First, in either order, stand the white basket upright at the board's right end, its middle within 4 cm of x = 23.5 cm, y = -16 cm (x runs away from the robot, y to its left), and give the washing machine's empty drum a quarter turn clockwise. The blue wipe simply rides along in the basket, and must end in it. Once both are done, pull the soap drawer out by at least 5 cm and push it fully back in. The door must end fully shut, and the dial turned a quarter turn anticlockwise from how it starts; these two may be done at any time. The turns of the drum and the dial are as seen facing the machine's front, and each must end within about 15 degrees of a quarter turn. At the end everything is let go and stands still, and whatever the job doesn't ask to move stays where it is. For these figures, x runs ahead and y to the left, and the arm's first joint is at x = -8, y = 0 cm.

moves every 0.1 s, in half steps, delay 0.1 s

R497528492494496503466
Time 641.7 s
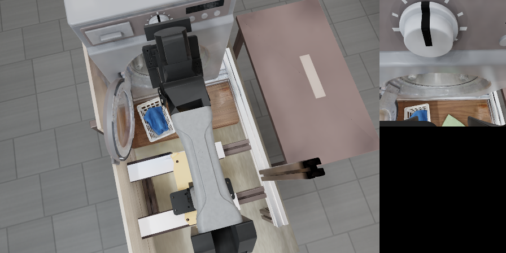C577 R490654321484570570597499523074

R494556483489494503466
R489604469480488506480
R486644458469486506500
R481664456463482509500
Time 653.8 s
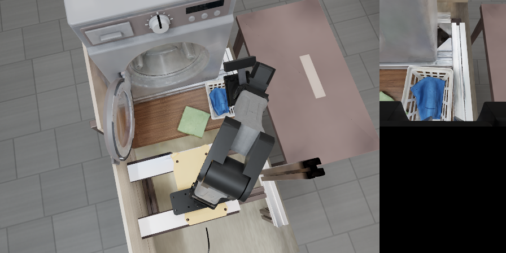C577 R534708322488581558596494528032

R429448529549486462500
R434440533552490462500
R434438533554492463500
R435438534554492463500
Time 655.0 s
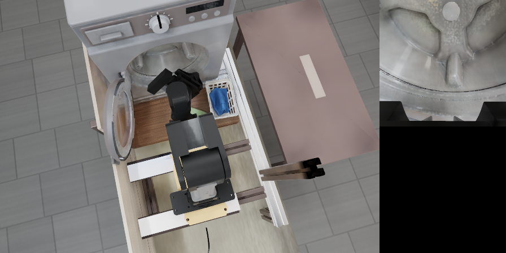C577 R503699339505536593564427525032

R472454551525492491500
R480470526516494496500
R483484514506494497500
R486494509501494499500
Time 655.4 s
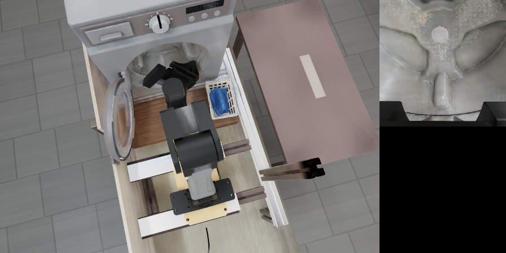C577 R501694346506523597559421515032

R484498507499492499500
R484500507497492500500
R483502506497492500500
R484504504497492500500
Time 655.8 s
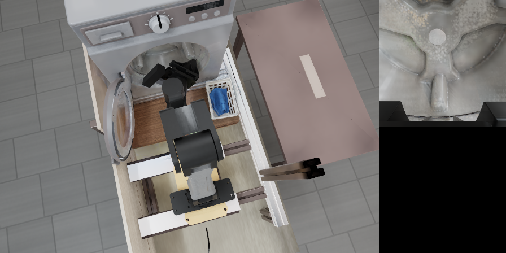C577 R501693347506521597559420514032

R487508501494494500500
R490508499494494500500
R493510499494496500500
R496508499
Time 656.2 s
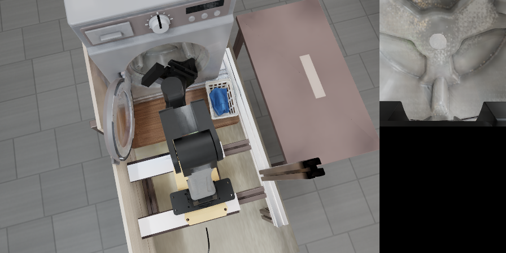C577 R500692347505522598559420515032

R499504499
hold
hold
R500496500
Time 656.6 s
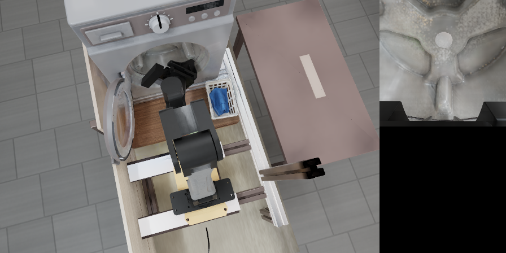C577 R500694347504524597558421518032

R500494500
R500494500
R501494501
R501494501
R501494501
R501494501
R501494501
R501494501
R501494501
R500494500
R499496513503500500520
R496496524503500500520
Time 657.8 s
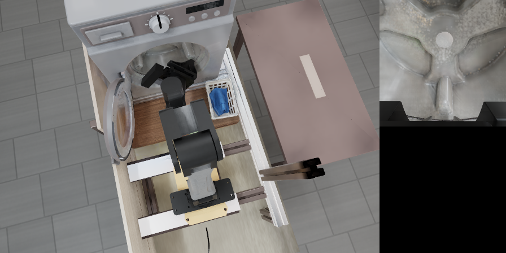C577 R500694347504524597558421518037

R492500542503500500510
R492514551
R495534548492500497500
R497546540487500496500
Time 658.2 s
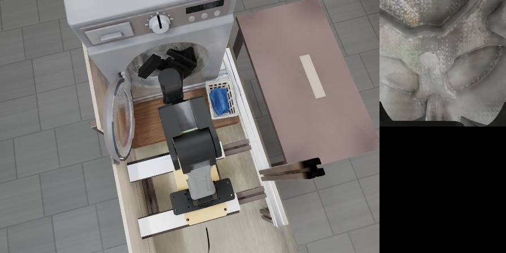C577 R497688355503517599560421512053

R499550524484500496500
R503550514484500496500
R506550503484500496500
R507550499486500494500
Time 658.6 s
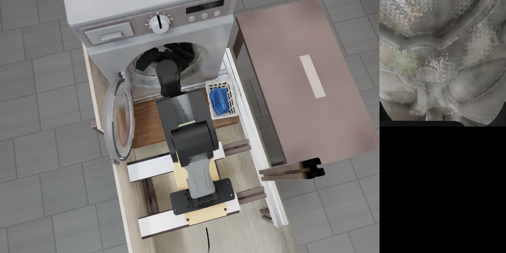C577 R495688360503517598560421512053

R508548497487500496500
R508546497487500496500
R508544497489500497500
R508542497489500497500
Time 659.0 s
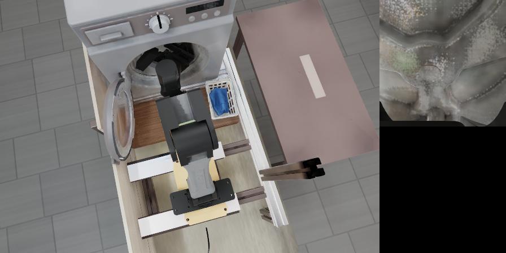C577 R495689360503519598560421513053

R510538496490500496500
R508522497494500497500
R504508499
hold
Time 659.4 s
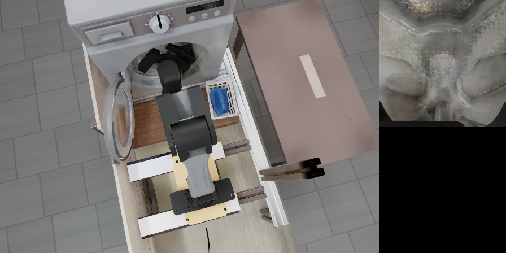C577 R496694360503523597559421517053

hold
hold
R500500497500500500495
R500500497500500500495
R501500499500500500490
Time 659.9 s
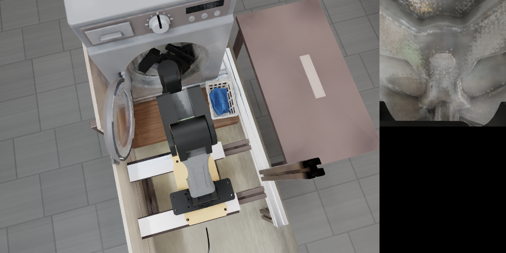C577 R496694360503523597559421517047

R500500497500500500490
R500500497500500500490
R501500499500500500490
R500500497500500500490
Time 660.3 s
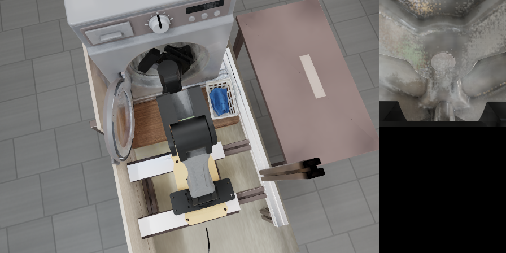C577 R496694360503523597558421517029

R500500497500500500490
R500502497500500500495
R500500497500500500490
R501500499500502500495
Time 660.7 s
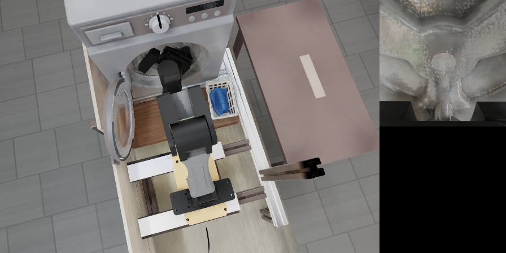C577 R496694360503523597558421517022

R501500499500502500495
R493508496496502513495
R484518496493500527505
R472530492487500547500
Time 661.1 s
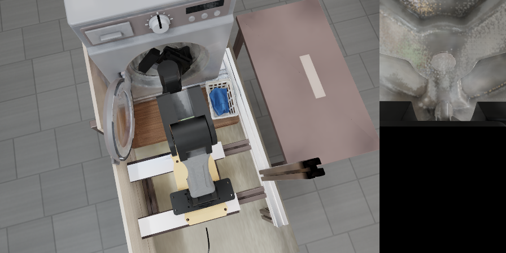C577 R496694360502523597559421517022

R460538489482500564500
R450542485478500576500
R443540483475500582500
R438534480473500584500
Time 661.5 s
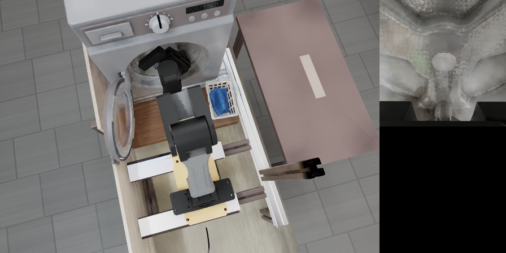C577 R492699359496528596578440520022

R435528480472498585500
R431520479472498585500
R428514479472498585500
R426506478471498586500
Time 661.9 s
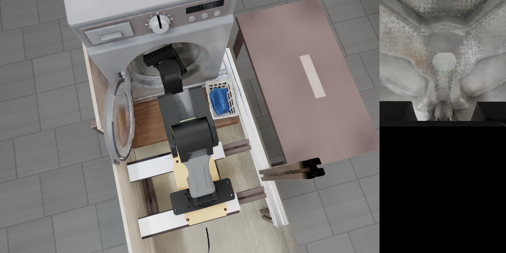C577 R484703357484533593594476524022

R426500478471498586500
R426492478471498586500
R426484478471498586500
R431478479471498581500
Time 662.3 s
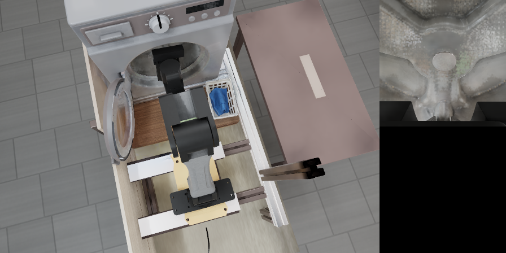C577 R475704354472534590596515525022

R438474480473498575500
R446474483478496565500
R455474486480496557500
R465478487485496544500
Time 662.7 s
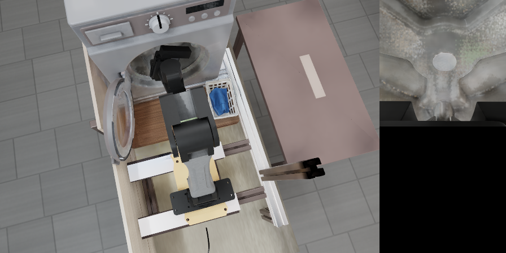C577 R468701352462531587586546521022

R473482490489496534500
R480486492492496523500
R486490494494496517500
R489492494496496513500
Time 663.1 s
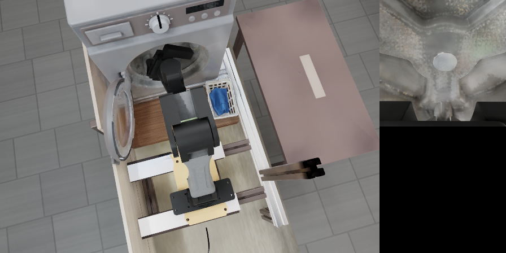C577 R465700352459530586579558518022

R490494496496496510500
R490494496497496508500
R490494496497496508500
R490494496497496508500
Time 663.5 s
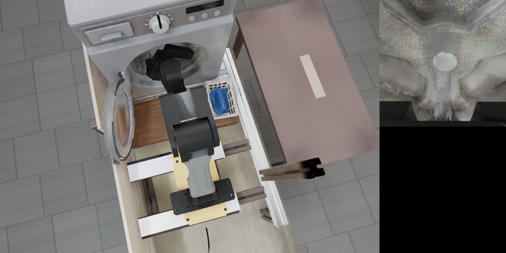C577 R465699352458530586579559518022

R493494496497496506500
R493496496497496506500
R493496496499496504500
R493496496499496504531
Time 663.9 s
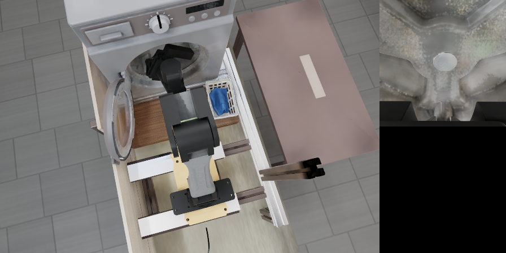C577 R465699352458529586578560518022

R493496496499496504531
R494496497499498504521
hold
hold
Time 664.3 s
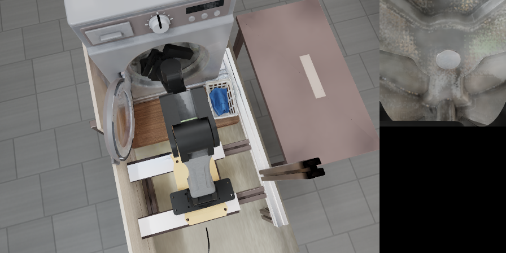C577 R464699351455529584576562519053

hold
R511494486
R520488472
R534476443501500493500
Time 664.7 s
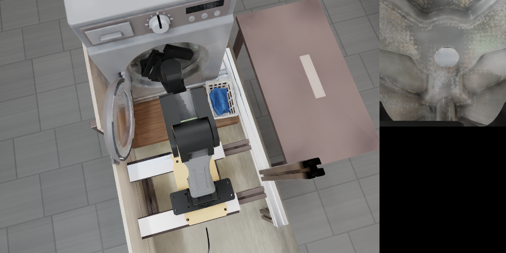C577 R464700349455531584576562518052

R542450432508500489500
R549434414513496467500
R553430404515494448500
R542414412513494442500
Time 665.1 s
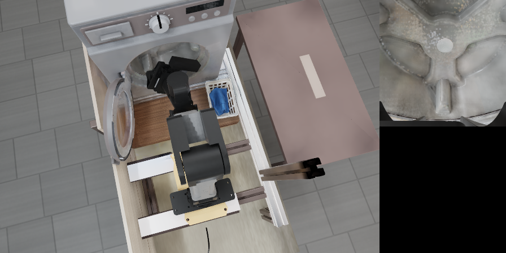C577 R471694336457532584580557519052

R534406424505496441500
R520406435497498443500
R514406441488500446500
R514398446487504448500
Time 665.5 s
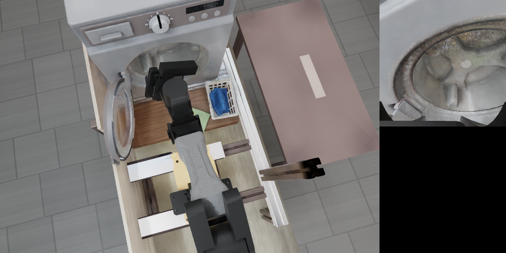C577 R473673325461532586589537527052

R518396442486506449500
R520396438486506449500
R524396436487506448500
R504406431487506451500
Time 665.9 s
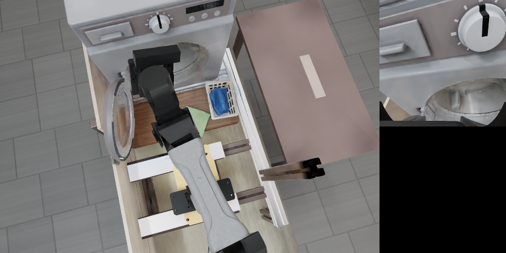C577 R470651319466539586594521528052

R483414427487506453500
R447458428487508462500
R426498438484512468500
R415526444484516473500
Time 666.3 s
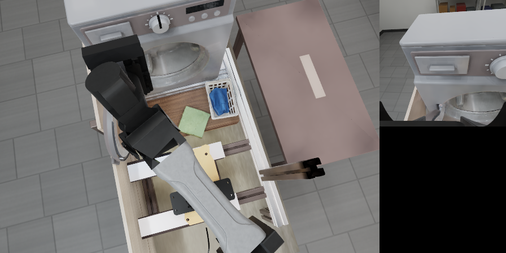C577 R459634308468545583594507533052

R409522452489518480500
R407508458494520489500
R402500462500518494500
R422526471501518499500
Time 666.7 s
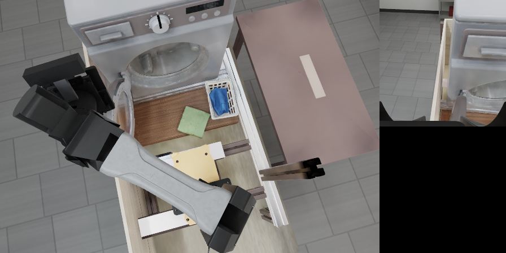C577 R440640299473555579595500532052

R441556478503516497500
R473572490503514497500
R484580499504510499500
R486568503507508501500
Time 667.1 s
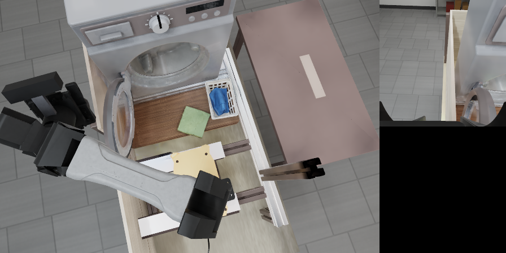C577 R431649294479558579596497528052

R479548507509504506500
R473522507510502510500
R473510507510502510500
R477502506509502508500
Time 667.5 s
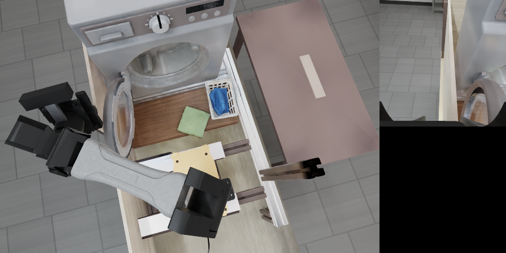C577 R431659294481558579596496526052

R482498504509502506500
R486498503507502504500
R489498503506500503500
R490500501
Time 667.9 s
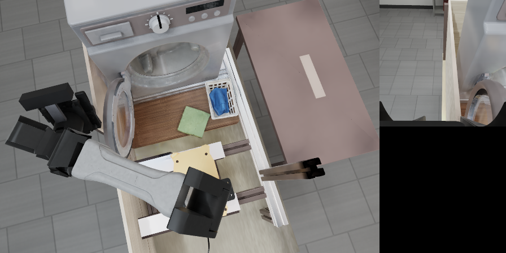C577 R430659295480557580597499525052

R490500501
R492498500
R494500500
hold
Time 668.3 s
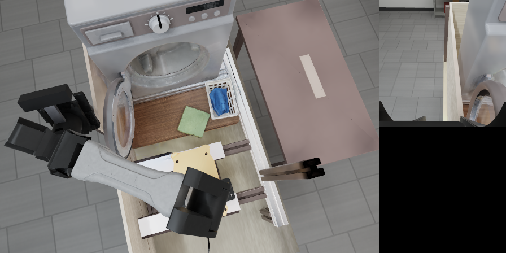C577 R429659295479555581597500526052

hold
hold
hold
hold
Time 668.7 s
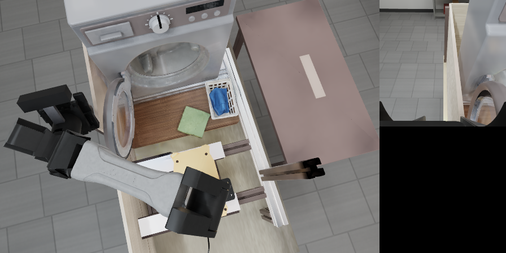C577 R428659295479555581597499525052

R527502496
R554502491
R593496477
R619476468
R638474474
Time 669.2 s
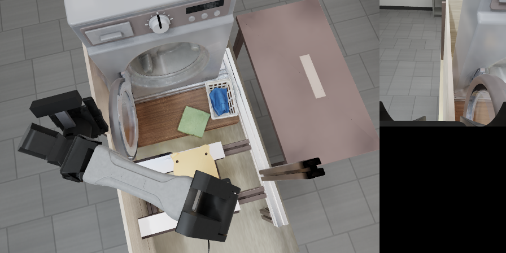C577 R436662292480555581597498526051

R644478485
R644490508
R643500524496498493500
R630504545494494492500
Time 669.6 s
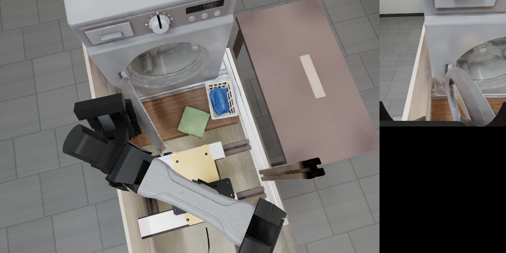C577 R458658292480552583598502522051

R612504558494488492500
R587498575501484496500
R563492587510478501500
R536484597517476506500
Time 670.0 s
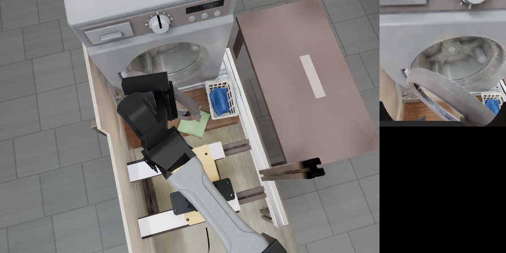C577 R482661306488556582599499515051

R517480607521476507500
R498480599523476506500
R489476585521478507500
R483468574521482507500
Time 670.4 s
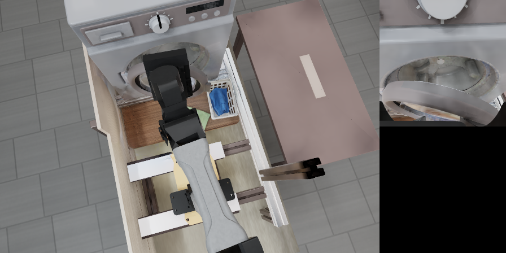C577 R487663319485552584598499519051

R483466571521486507500
R485462561518490507500
R485454555517492506500
R487446544517494506500
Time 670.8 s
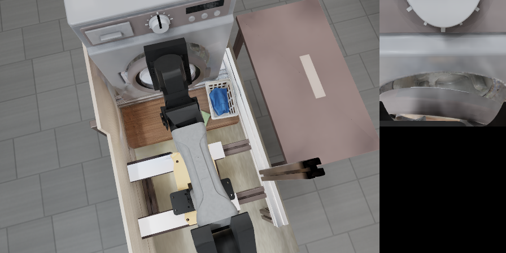C577 R485666328481550584597499523051

R489444537517494506500
R492446528517494506500
R494448523514496506500
R494450520514496506500
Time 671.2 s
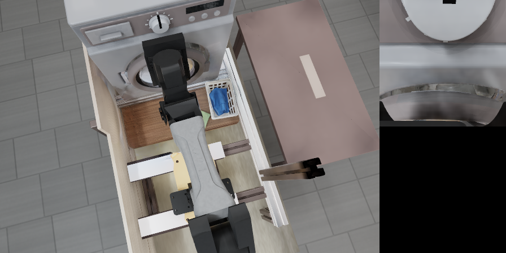C577 R484665331480549585597499524051

R496450518514496506500
R496452518514496506500
R496452518514496506500
R497456517513498504500
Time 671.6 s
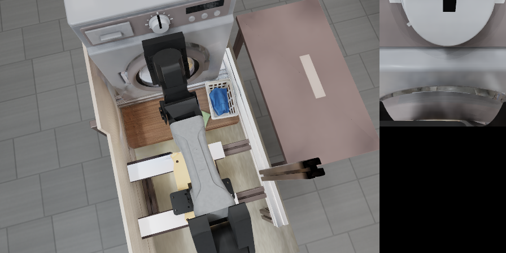C577 R484664331479548585597499524051

R496464513510498504500
R496464513510500504500
R497466514510500504500
R497466514511500503500
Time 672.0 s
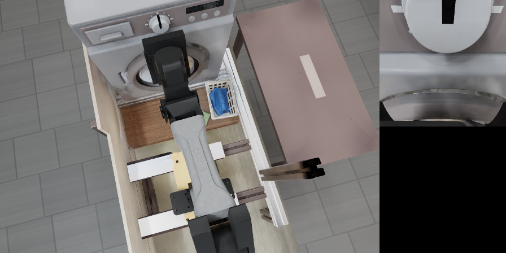C577 R484663331478548585597500526051

R497468514511500503500
R497470514511502503500
R499470516511502503500
R499472516513500501500
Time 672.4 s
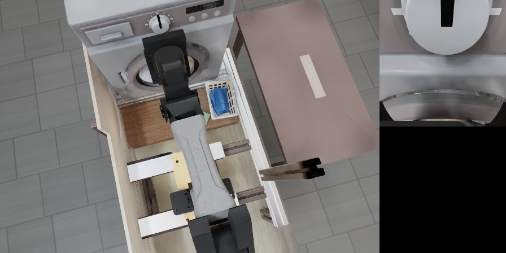C577 R484663331477549584597500526051

R504468490517500503513
R510464467521500504513
R513420462537502508509
R521388462550506510500
